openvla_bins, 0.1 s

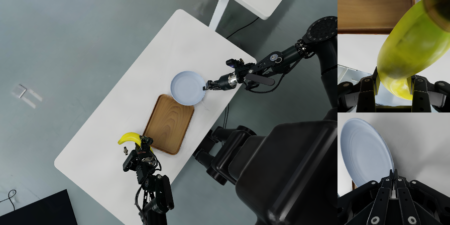R 201 -133 872, -59 9 80, 81 9 58, 5. L -145 140 782, -35 -42 84, -55 81 18, 41. Camera 909, 1 -12 -99

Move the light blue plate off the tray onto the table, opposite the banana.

135 120 129 129 130 136 0 122 134 130 128 128 123 0
